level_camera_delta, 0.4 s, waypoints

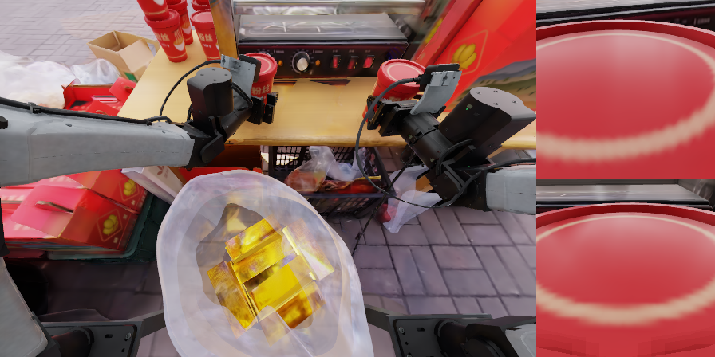R 283 267 364, -12 12 99, 99 0 13, 85. L -24 292 425, 42 16 89, 91 0 -42, 96. Camera 344, 1 87 49, 100 -1 0

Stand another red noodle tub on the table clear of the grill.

R496522504495498499495 L496506503498500500486
